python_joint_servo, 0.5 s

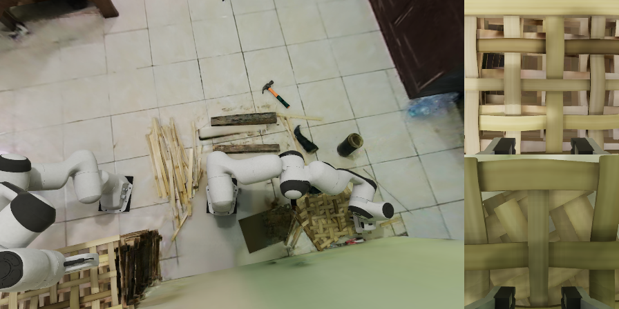R joints -81 60 -28 -71 25 116 18, -132 -1012 68, -1 15 -99, -99 -10 0, 34. L joints -70 -32 -40 -82 -36 57 85, -335 112 706, -14 11 -98, -24 96 14, 40. Camera -204 -366 1538, 26 0 -97, 2 -100 0
right.servo_j([-1.417, 1.046, -0.489, -1.231, 0.434, 2.018, 0.310])
right.gripper.move(0.034)
left.servo_j([-1.230, -0.557, -0.696, -1.422, -0.623, 0.994, 1.488])
left.gripper.move(0.040)

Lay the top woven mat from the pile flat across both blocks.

right.servo_j([-1.423, 1.063, -0.481, -1.228, 0.438, 2.048, 0.302])
right.gripper.move(0.033)
left.gripper.move(0.042)
